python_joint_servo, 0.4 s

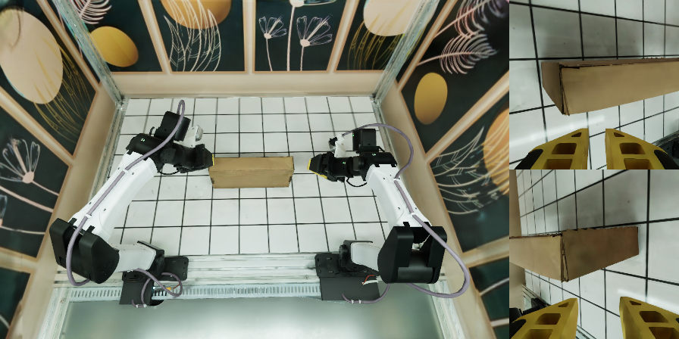R joints -1 71 51 -46 -43 17, 270 -199 172, 34 66 -67, -1 -71 -70, 30. L joints -23 76 70 -55 17 -29, 271 131 218, 30 -47 -83, -6 -88 47, 9. Camera -165 5 951, 49 -2 -87, -2 -100 1
right.servo_j([-0.011, 1.232, 0.897, -0.797, -0.745, 0.292])
right.gripper.move(0.030)
left.servo_j([-0.404, 1.325, 1.222, -0.959, 0.305, -0.506])
left.gripper.move(0.009)

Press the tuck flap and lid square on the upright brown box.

left.servo_j([-0.671, 1.602, 1.501, -1.139, 0.017, -0.716])
